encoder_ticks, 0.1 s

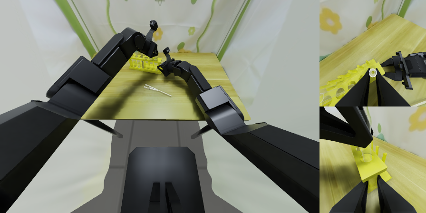R joints -41 5 27 -59 -23 28 29, 733 22 44, 61 69 -38, 75 -66 0, 20. L joints 56 -18 -46 71 51 -9 -57, 737 45 129, 54 -52 -67, -70 -72 0, 13. Torso joints 120. Base. Camera 217 26 426, 49 -1 -87, 0 -100 1
1582,2100,2353,1375,1782,2371,2373,20,2689,1841,1524,2856,2623,1941,1402,13,120,0,0,2048

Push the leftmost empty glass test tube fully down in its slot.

1582,2100,2353,1375,1782,2371,2373,15,2689,1841,1524,2856,2623,1941,1402,10,120,0,0,2048
